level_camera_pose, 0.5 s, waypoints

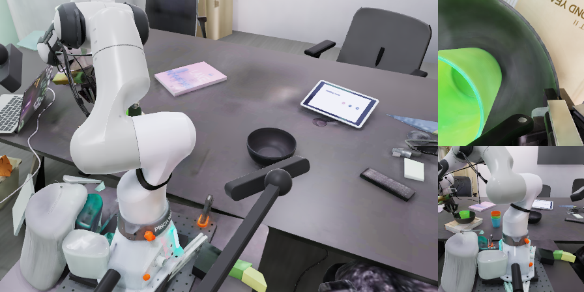R -443 798 1275, 24 96 -13, -87 28 41, 4. Camera 899, 0 61 80, 100 0 0
R389699569524596487413528541004

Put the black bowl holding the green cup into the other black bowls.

R394683568524596488413527541000
